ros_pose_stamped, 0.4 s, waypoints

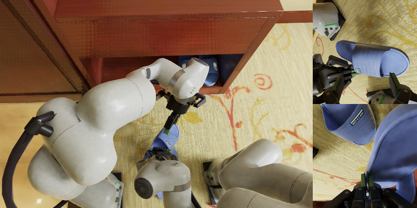R 117 -33 155, 43 -34 -84, 64 77 2, 7. L 213 -45 224, -46 36 -82, 62 -53 -58, 87. Camera -31 43 1086, 40 -4 -92, -11 -99 0
right_pose: {position: {x: 0.1175, y: -0.0326, z: 0.1552}, orientation: {x: 0.330, y: 0.900, z: -0.090, w: 0.270}}
right_gripper: {position: 0.0072}
left_pose: {position: {x: 0.2133, y: -0.0451, z: 0.2238}, orientation: {x: -0.863, y: -0.404, z: 0.138, w: 0.271}}
left_gripper: {position: 0.0870}

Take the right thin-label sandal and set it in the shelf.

right_pose: {position: {x: 0.1175, y: -0.0326, z: 0.1552}, orientation: {x: 0.329, y: 0.900, z: -0.089, w: 0.271}}
right_gripper: {position: 0.0001}
left_pose: {position: {x: 0.2181, y: -0.0413, z: 0.2220}, orientation: {x: -0.863, y: -0.403, z: 0.130, w: 0.274}}
left_gripper: {position: 0.0876}
